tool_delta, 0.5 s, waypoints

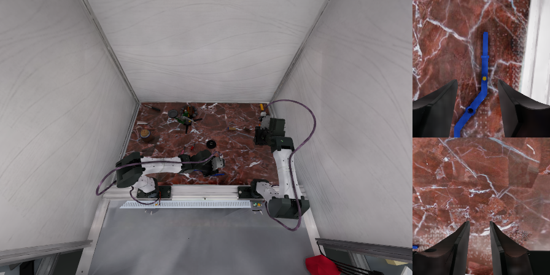R 305 740 432, -10 73 67, 99 3 11, 23. L 57 873 293, 73 67 10, 11 3 -99, 44. Camera 964, 1 86 51, 100 -1 0

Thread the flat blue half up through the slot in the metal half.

R493524489493489504500 L480508509496495499500
